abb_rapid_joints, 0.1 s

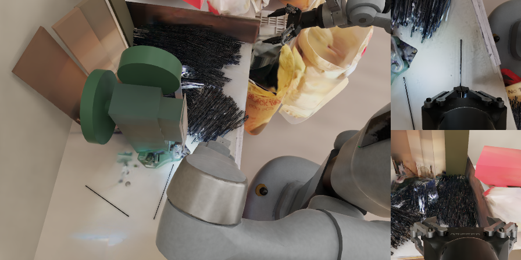R joints -108 41 54 126 47 -34 -5, 423 -340 208, 80 21 -57, 26 -97 1, 102. L joints 138 71 -49 -107 -82 25 7, 354 181 44, 0 1 -100, -100 -6 0, 3. Camera 312 339 1023, 16 -29 -94, -87 -48 0
T_ROB_R: MoveAbsJ [-108.3,41.5,54.0,125.9,47.0,-34.0,-5.1], vmax, fine, tool0;
T_ROB_R: g_MoveTo 101.8;
T_ROB_L: MoveAbsJ [138.0,71.0,-49.0,-107.4,-82.5,25.3,6.6], vmax, fine, tool0;
T_ROB_L: g_MoveTo 2.8;

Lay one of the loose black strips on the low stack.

T_ROB_L: MoveAbsJ [136.7,71.6,-48.3,-108.4,-83.4,24.8,6.8], vmax, fine, tool0;
T_ROB_L: g_MoveTo 0.0;
